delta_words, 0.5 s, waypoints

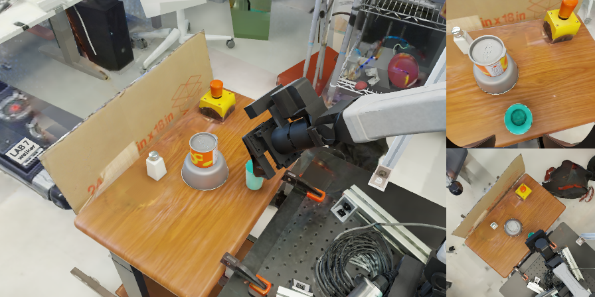R 105 609 521, -47 75 46, 70 0 71, 69. Camera 706, 1 73 68, 100 -1 0

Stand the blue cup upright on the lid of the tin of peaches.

R left 23 down 51 away 23 tipnear 1 tipright 1 open 1
